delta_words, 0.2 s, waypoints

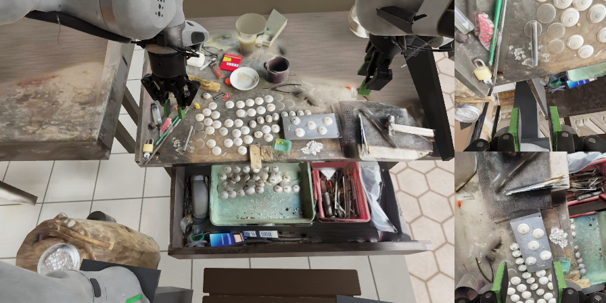R 277 489 407, 1 100 1, -21 1 -98, 49. L -165 554 389, -8 95 -31, 97 1 -23, 31. Camera 706, -5 90 44, 100 6 0

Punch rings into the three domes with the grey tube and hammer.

R left 3 up 1 near 2 tipaway 0 open 1 L right 3 up 6 tipnear 1 open 1
